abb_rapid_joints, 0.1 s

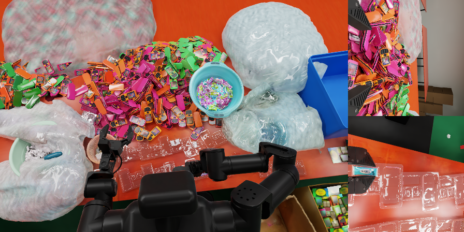R joints -48 -57 88 -144 -27 65 23, 203 -75 53, -5 33 -94, 99 14 0, 20. L joints 23 11 7 -135 10 31 -7, 477 227 214, 95 -14 -26, -15 -99 -1, 108. Camera 28 -31 1261, 40 -2 -92, -10 -99 -2
T_ROB_R: MoveAbsJ [-47.7,-57.2,88.1,-144.4,-27.1,65.2,22.6], vmax, fine, tool0;
T_ROB_R: g_MoveTo 19.6;
T_ROB_L: MoveAbsJ [23.2,10.7,6.6,-134.6,10.0,30.6,-6.6], vmax, fine, tool0;
T_ROB_L: g_MoveTo 107.8;

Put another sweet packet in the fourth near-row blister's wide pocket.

T_ROB_R: MoveAbsJ [-47.7,-57.1,88.3,-144.2,-26.8,65.0,22.4], vmax, fine, tool0;
T_ROB_R: g_MoveTo 0.0;
